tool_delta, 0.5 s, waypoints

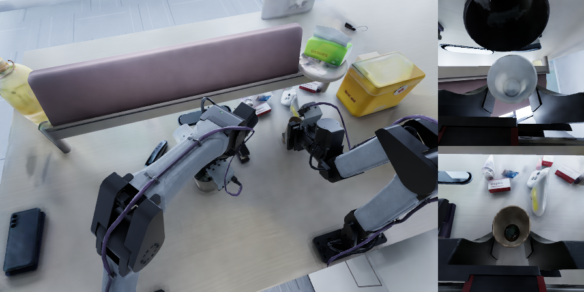R 251 704 488, -30 38 88, 95 0 32, 47. L -83 581 369, -44 83 35, -73 -11 -67, 66. Camera 747, 0 85 52, 100 0 0

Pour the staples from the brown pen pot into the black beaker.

R503500499500500500494 L476519494522536459494
